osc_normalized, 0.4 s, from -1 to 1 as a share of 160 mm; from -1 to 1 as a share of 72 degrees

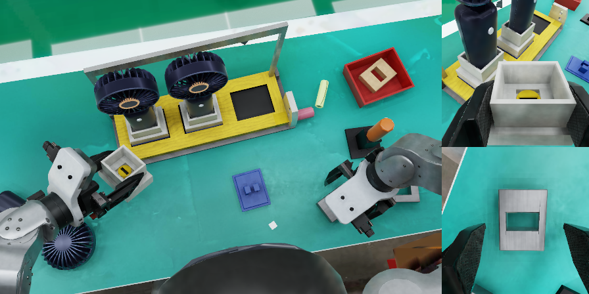R 149 -200 28, -14 31 -94, 90 44 1, 65. L 248 132 123, 49 -74 -46, -77 -61 16, 49. Camera 98 16 731, 24 -4 -97, -17 -99 0

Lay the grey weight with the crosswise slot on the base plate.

[-0.007, 0.008, -0.049, 0.000, 0.000, 0.000, -0.56, 0.000, 0.000, 0.000, 0.000, 0.000, 0.000, 0.81]
